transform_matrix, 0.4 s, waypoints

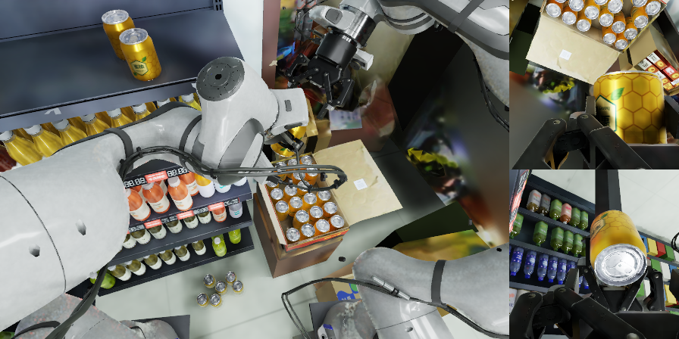R 434 -154 -45, -46 50 -73, -74 -67 0, 89. L 400 -115 -115, 35 -39 -85, 74 67 0, 65. Camera -21 -4 410, 55 -5 -84, -8 -100 0
right matrix: 0.492 -0.739 -0.460 0.434 -0.541 -0.674 0.504 -0.154 -0.682 0.001 -0.731 -0.045; gripper: 0.089
left matrix: -0.569 0.742 0.355 0.400 0.633 0.671 -0.387 -0.115 -0.525 0.005 -0.851 -0.115; gripper: 0.065

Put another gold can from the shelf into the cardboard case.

right matrix: 0.489 -0.744 -0.455 0.418 -0.539 -0.668 0.512 -0.137 -0.685 -0.005 -0.728 -0.081; gripper: 0.088
left matrix: -0.568 0.742 0.355 0.399 0.633 0.670 -0.387 -0.114 -0.525 0.005 -0.851 -0.115; gripper: 0.025
